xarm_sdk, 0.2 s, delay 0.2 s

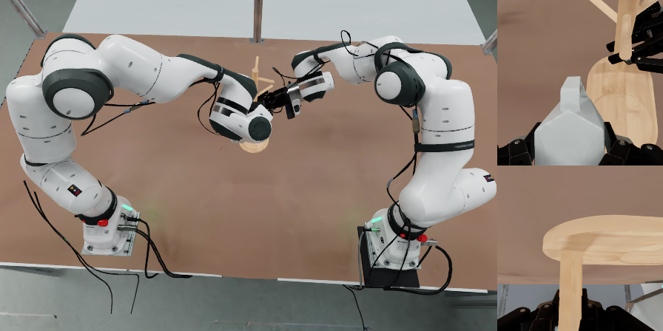R 484 17 66, -14 90 -41, -99 -16 -1, 25. L 332 59 126, 53 20 -82, 13 -98 -15, 70. Camera -296 -1 1087, 44 2 -90, 5 -100 0
right.set_servo_cartesian([483.8, 17.3, 66.4, -179.3, 66.0, -80.2])
right.set_gripper_position(239)
left.set_servo_cartesian([332.1, 59.2, 126.4, -169.6, -33.1, 2.1])
left.set_gripper_position(674)

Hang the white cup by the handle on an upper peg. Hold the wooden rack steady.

right.set_servo_cartesian([483.7, 17.3, 66.3, -179.3, 66.0, -80.2])
right.set_gripper_position(0)
left.set_servo_cartesian([343.7, 110.5, 185.9, -156.1, -54.7, -6.7])
left.set_gripper_position(289)
